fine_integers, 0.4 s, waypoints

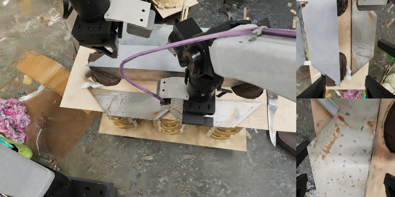R 255 -57 34, 1 0 -100, 100 2 1, 89. L 304 129 201, 0 -15 -99, -100 0 0, 45. Camera 48 -4 542, 38 13 -92, 14 -99 -8
25478,-5747,3365,21925,22409,42,8924,30430,12854,20100,21500,-21400,1652,4511

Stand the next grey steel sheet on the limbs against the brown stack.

24903,-6014,2660,22077,22405,-336,8960,29648,12548,20096,21235,-21066,1316,4633
